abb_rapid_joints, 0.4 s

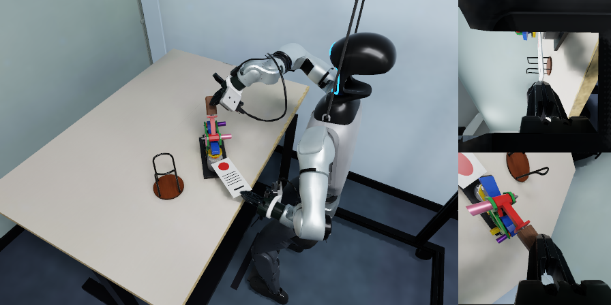R joints -116 -30 77 -3 15 61 49, 350 70 247, 62 32 -71, 64 32 70, 0. L joints 22 64 -59 -28 31 45 72, 152 210 72, 100 0 0, 0 -1 -100, 2. Camera -94 711 843, 35 -59 -73, -86 -52 1
T_ROB_R: MoveAbsJ [-116.4,-29.9,77.3,-2.8,15.4,60.5,49.3], vmax, fine, tool0;
T_ROB_R: g_MoveTo 0.0;
T_ROB_L: MoveAbsJ [22.2,64.4,-58.7,-27.9,30.6,44.6,71.5], vmax, fine, tool0;
T_ROB_L: g_MoveTo 1.8;

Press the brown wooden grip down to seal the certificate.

T_ROB_L: MoveAbsJ [17.0,61.8,-60.0,-29.9,32.7,49.2,65.2], vmax, fine, tool0;
T_ROB_L: g_MoveTo 0.0;
